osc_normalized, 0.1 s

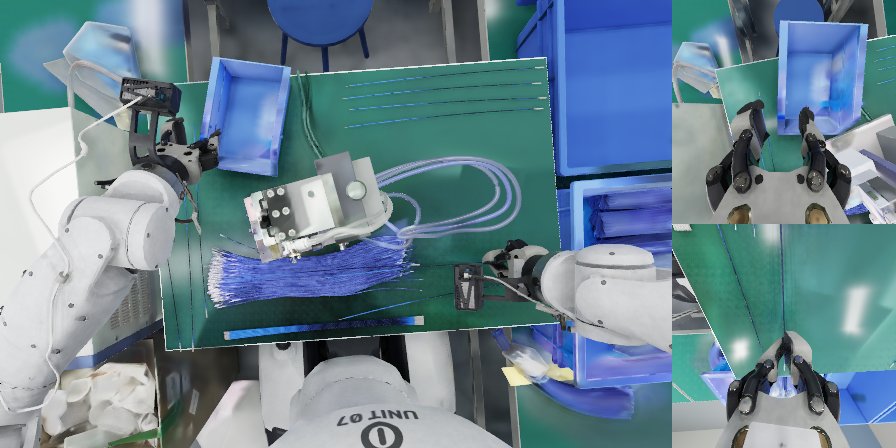R 223 -245 52, 6 17 -98, 100 -1 6, 1. L 470 234 101, 62 -16 -77, -19 -98 5, 44. Camera 310 25 750, 0 0 -100, -8 -100 0

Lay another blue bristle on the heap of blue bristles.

[0.001, 0.065, 0.001, -0.002, 0.001, -0.008, 1.00, 0.000, 0.000, 0.000, 0.000, 0.000, 0.000, 0.26]
